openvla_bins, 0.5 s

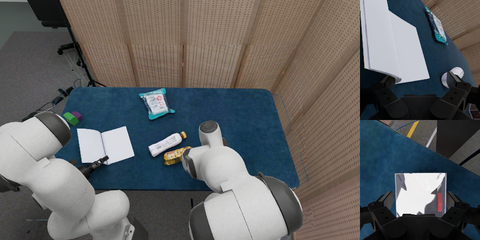R 177 221 1068, 21 60 77, -86 49 -14, 85. L -392 206 1102, 52 -37 77, 64 -43 -63, 85. Camera 1110, 1 -57 -82

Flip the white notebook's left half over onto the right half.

130 130 133 127 125 131 255 140 134 129 165 121 188 255
